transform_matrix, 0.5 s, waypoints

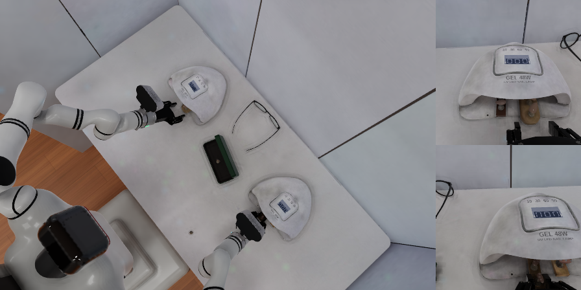R 435 -247 25, 64 -3 -77, -4 -100 0, 18. L 452 239 41, 65 -7 -76, -10 -100 1, 48. Camera 316 -148 1335, 13 15 -98, 76 -64 0
right matrix: 0.766 -0.041 0.642 0.435 -0.030 -0.999 -0.028 -0.247 0.643 0.002 -0.766 0.025; gripper: 0.018
left matrix: 0.753 -0.099 0.650 0.452 -0.071 -0.995 -0.070 0.239 0.654 0.007 -0.756 0.041; gripper: 0.048

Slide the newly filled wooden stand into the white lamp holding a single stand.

right matrix: 0.766 -0.029 0.642 0.463 -0.018 -1.000 -0.023 -0.248 0.643 0.006 -0.766 0.026; gripper: 0.000
left matrix: 0.753 -0.099 0.650 0.452 -0.070 -0.995 -0.071 0.239 0.654 0.008 -0.756 0.042; gripper: 0.049
